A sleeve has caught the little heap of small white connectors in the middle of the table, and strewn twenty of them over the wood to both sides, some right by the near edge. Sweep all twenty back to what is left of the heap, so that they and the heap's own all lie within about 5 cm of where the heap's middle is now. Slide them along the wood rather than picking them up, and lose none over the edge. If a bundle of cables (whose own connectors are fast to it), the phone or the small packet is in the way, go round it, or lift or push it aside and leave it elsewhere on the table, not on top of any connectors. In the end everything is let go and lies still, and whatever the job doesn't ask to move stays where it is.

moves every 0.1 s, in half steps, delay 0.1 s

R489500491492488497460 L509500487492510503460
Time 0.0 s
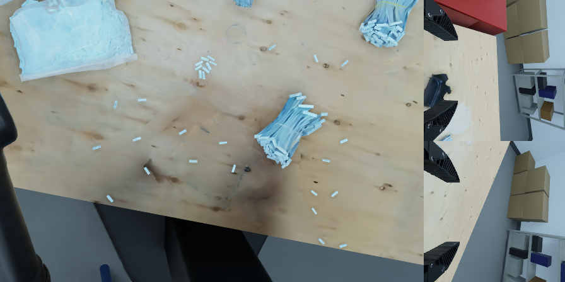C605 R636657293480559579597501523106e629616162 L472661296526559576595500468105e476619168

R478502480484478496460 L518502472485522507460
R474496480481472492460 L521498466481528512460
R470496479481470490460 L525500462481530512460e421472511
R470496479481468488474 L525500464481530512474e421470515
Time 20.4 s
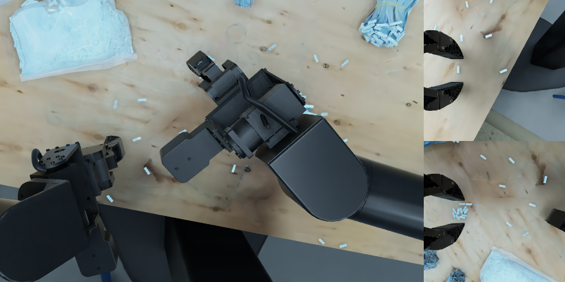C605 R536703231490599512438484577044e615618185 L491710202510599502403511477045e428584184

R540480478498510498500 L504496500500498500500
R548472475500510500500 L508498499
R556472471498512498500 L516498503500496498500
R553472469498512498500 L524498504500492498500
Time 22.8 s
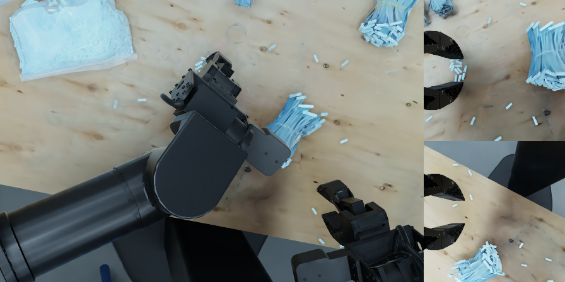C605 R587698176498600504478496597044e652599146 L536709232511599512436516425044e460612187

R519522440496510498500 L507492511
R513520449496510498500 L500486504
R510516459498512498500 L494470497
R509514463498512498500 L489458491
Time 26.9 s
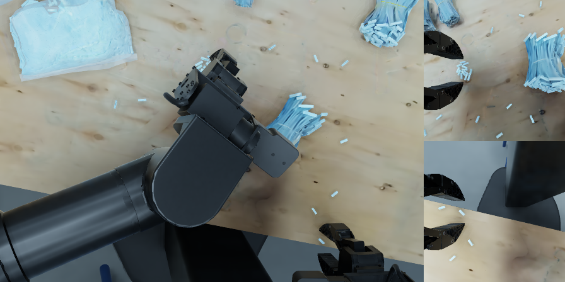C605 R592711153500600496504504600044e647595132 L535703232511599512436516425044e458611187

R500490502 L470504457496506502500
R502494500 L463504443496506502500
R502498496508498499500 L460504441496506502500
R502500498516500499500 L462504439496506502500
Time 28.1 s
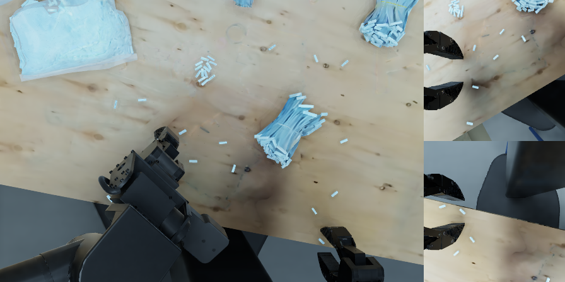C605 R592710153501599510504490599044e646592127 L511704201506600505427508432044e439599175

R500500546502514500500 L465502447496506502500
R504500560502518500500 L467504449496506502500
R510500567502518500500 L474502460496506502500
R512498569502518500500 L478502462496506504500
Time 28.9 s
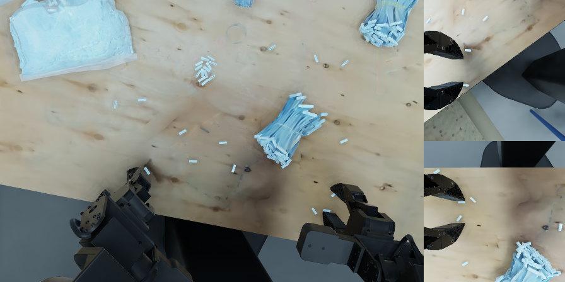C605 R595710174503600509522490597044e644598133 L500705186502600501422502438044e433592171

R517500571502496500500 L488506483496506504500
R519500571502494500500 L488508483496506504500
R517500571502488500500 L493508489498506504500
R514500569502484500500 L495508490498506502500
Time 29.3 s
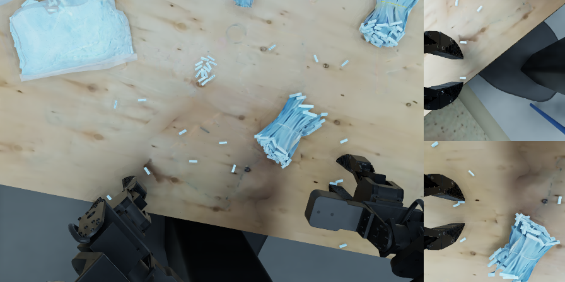C605 R598710187502600509520490598044e646601140 L498706183499600499420499441044e433591171

R513500571502476500500 L497510490
R509500572502472500500 L495512494
R506500570502470498500 L495514494
R502500564502470498500 L499514492
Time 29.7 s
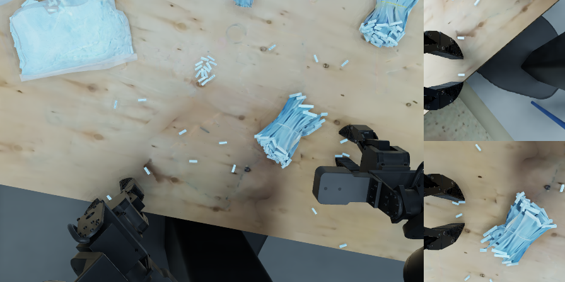C605 R599710200499600510503490600044e651602151 L497708182499600499418498442044e433592171

R497500556502472498500 L499512494
R497500551502474498500 L501510494
R496500541502476500500 L502508496
R497500534502478500500 L502506498
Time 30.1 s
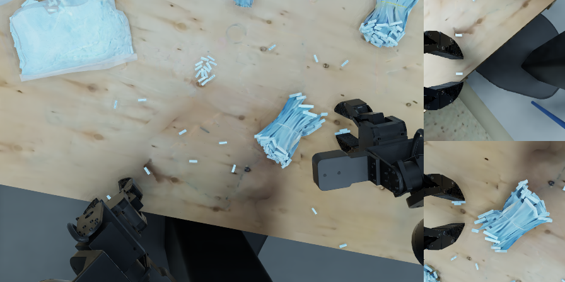C605 R597710210498599510483490598044e653603160 L497710181498600499418498442044e433593170

R497500528500482498500 L502506498
R496500526500484498500 L502506498
R496500522502486500500 L502504498
R496500518502486500500 L502506498
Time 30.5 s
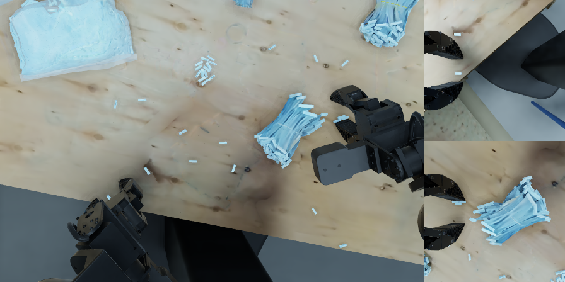C605 R596710215497599510472490595044e654603165 L497710181498600499418498442044e434593170

R497500516500486498500 L502506498
R497500516500488498500 L502506498
R497500516502488500500 L502506498
R497502512500488500500 L502506498
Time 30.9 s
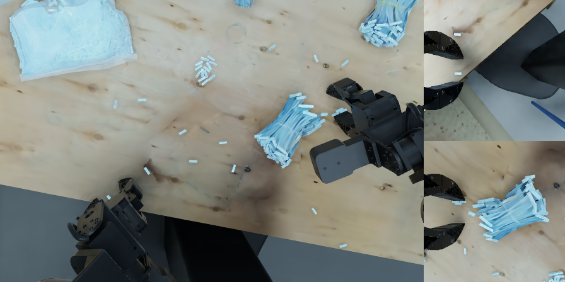C605 R594710218496599510462489592044e654603168 L497710181498600499418498442044e434593170

R499502514500488498500 L502506498
R497500514500486498500 L502506498
R497500510500492500500 L502506498
R501500506 L502506498
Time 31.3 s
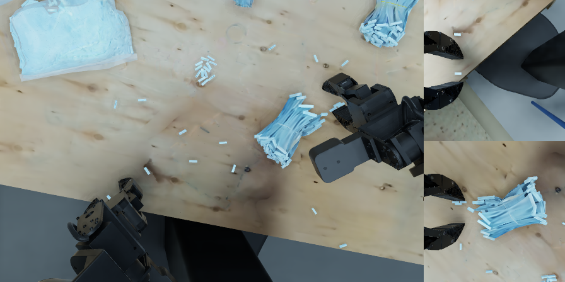C605 R593710220495599509454490588044e654603171 L497710181498600499418498442044e434593170

R504502502 L502506498
L502506498
L502506498
L502506498
L502506498
L502506498
L502506498
L502506498
L502506498
L502506498
L502506498
R495500507500490500500 L502506498
R487500515500480500500 L502506498
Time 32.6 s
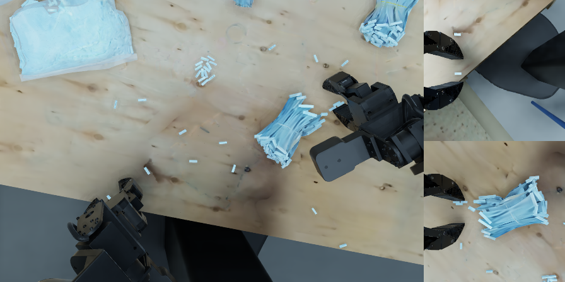C605 R593710221495599509453490588044e654602172 L497710181498600499418498442044e434593170

R482498522502472498500 L502506498
R478498526502466500500 L502506498
R470500525500464500500 L502506498
R472500525500464500500 L502506498
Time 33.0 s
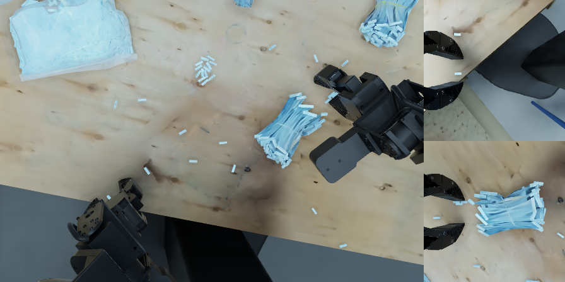C605 R589710225493599508435489576044e654602177 L497710181498600499418498442044e434593170

R464498521500464500500 L502506498
R466500521500464500500 L502506498
R456500520500464500500 L502506498
R456500522502464500500 L502506498
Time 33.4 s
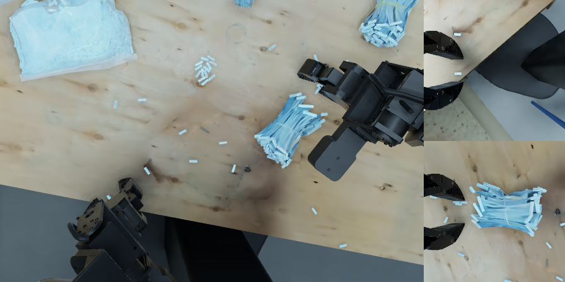C605 R583710229491599505418490556044e651603185 L497710181498600499418498442044e434593170

R448498519502464500500 L502506498
R446498519500464500500 L502506498
R439498516500466500500 L502506498
R439498516502470500500 L502506498
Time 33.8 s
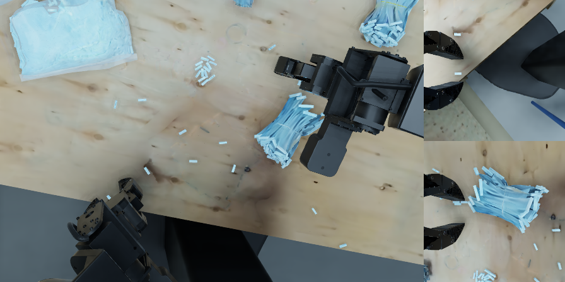C605 R573710232490599503406490533044e645605194 L497710181498600499418498442044e434593170

R439500510500474500500 L502506498
R438500508500476500500 L502506498
R438498506502478504500 L502506498
R438498504501480506500 L502506498
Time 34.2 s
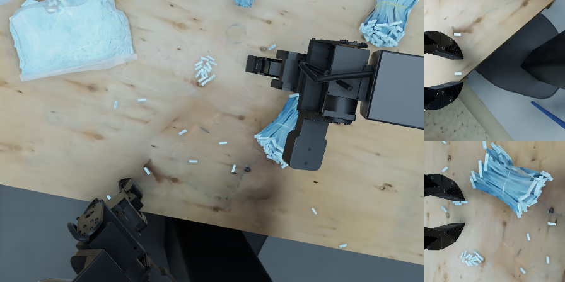C605 R561710234489599502402489515044e636606202 L497710181498600499418498442044e434593170

R440498502501486506500 L502506498
R438496502501488508500 L502506498
R440498498501490506500 L502506498
R440500500500492500500 L502506498
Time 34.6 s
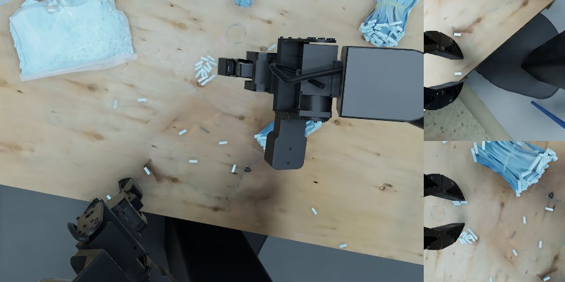C605 R549709234484599501401484505044e629608206 L497710181498600499418498442044e434593170

R444500497500494500500 L502506498
R451500496 L502506498
R468502497500496500500 L502506498
R472500499 L502506498
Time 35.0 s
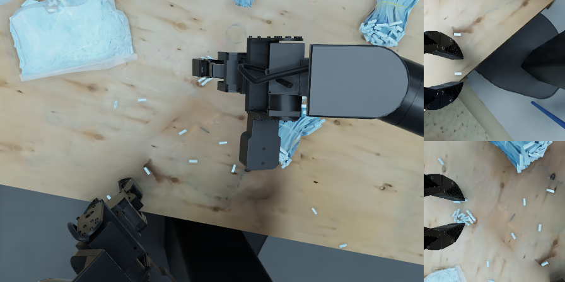C605 R539709235484599500401484502044e621609208 L497710181498600499418498442044e434593170

R486494497 L502506498
R498486496 L502506498
R508472497 L502506498
R514460501 L502506498
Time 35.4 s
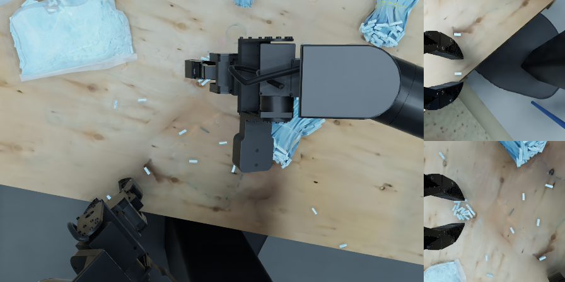C605 R538707234484599500401484501044e620609209 L497710181498600499418498442044e434593170

R508472501 L502506498
R500488502 L502506498
L502506498
L502506498
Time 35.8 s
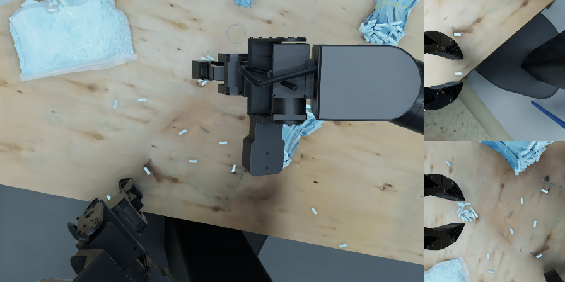C605 R539703234484599500401484501044e624608208 L497710181498600499418498442044e434593170

L502506498
L502506498
L502506498
L502506498
L502506498
L502506498
L502506498
L502506498
L502506498
R507494487500506500500 L502496498
R516488476500514498500 L502488498
R528482455500516500500 L502490498
R533476445500514500500 L500496500
R536474438498514500500 L500498500504500496500
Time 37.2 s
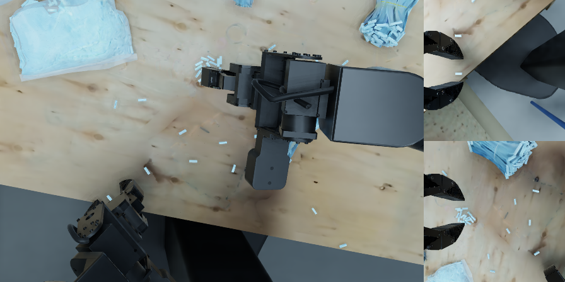C605 R544700230485599502402485510044e630609203 L497709181499600498418498442044e433592170

R533472441498514502500 L500498500509500489500
R537480440498514500500 L498498496511502485500
R538484438498514500500 L497498494509502485500
R538492434498514500500 L497502494503500492500
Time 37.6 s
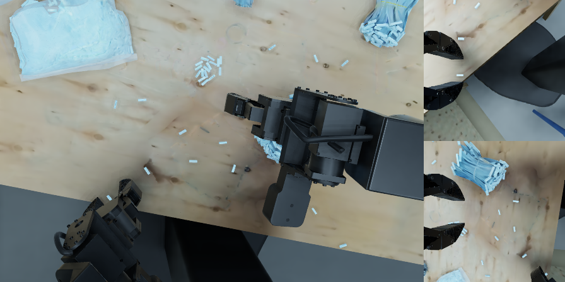C605 R551695219485599504403485520044e640608193 L497708182507600505418509443044e431589169

R540498434498514500500 L499508494
R540502432498514498500 L504506498
R540502432498514500500 L506504501
R538502430496514500500 L513502509
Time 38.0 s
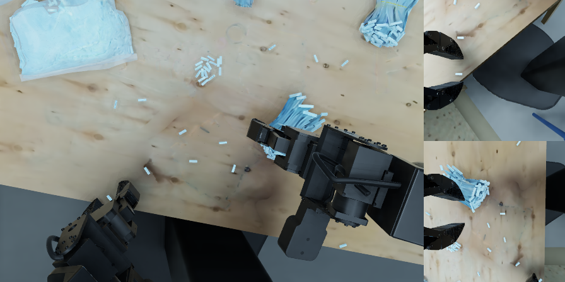C605 R560694208486599506406485531044e648606183 L497709181510599506419511443044e430588169

R542502432496514498500 L517502514
R538502432498514500500 L532502525
R540502430498514500500 L543502532500498500500
R540502428496514500500 L552502537502496500500
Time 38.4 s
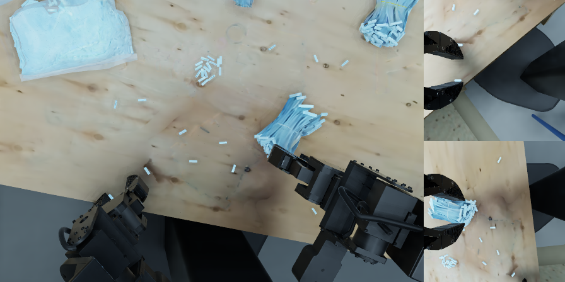C605 R567694198487599507410486540044e654603174 L500709183509599505419511443044e432590169

R540502432498514500500 L552502539502494500500
R542502432498514498500 L550500540500490500500
R542502428496514498500 L548500544500488500500
R538506432496514500500 L548502544502484500500
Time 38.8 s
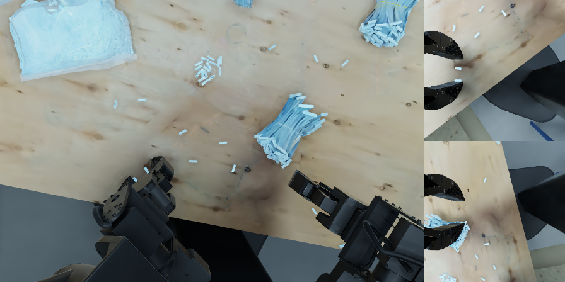C605 R577694185489599508415486551044e660596164 L512709191509599506422510438044e439599170

R540512432498514500500 L548502544502482500500
R540518434498514498500e512476457 L546502546500478500500
R542522430496514498500 L545500550500472500500
R542524436498516498500 L539500553502468500500
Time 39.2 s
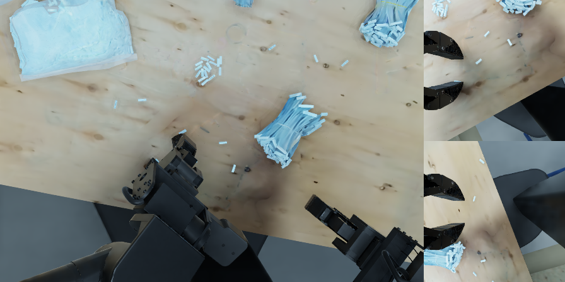C605 R584697174489599509421486560044e663591157 L521709200507599507432510427044e447606171

R544524438496516498500 L537502553502466498500
R539522440496514498500 L531502553500466498500
R535520447498514498500 L525500554500468500500
R528516451498514498500 L521500558506474497500
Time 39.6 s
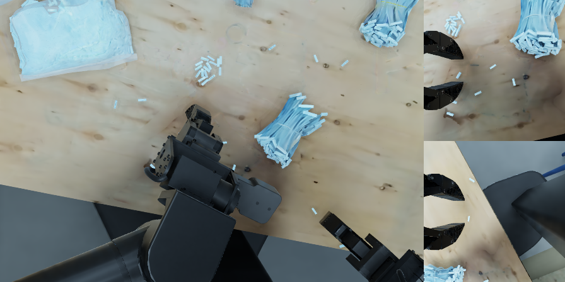C605 R591700165491599509428487568044e665588152 L528709209507599510449511415044e456612171

R526514457498514498500 L522498560510478495500
R521512464498514500500 L519500558506484497500
R517512468498514498500 L524500560504490500500
R514510475498514498500 L519500556
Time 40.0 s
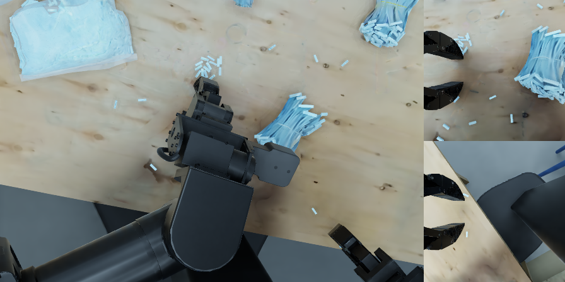C605 R597704157493599509437488577044e664587148 L533709222506599515464516408044e464616173

R508510477498514500500 L517500549
R508510483498514500500 L513500537
R507508485498516500500 L511500529
R505510487500516500500 L505494510
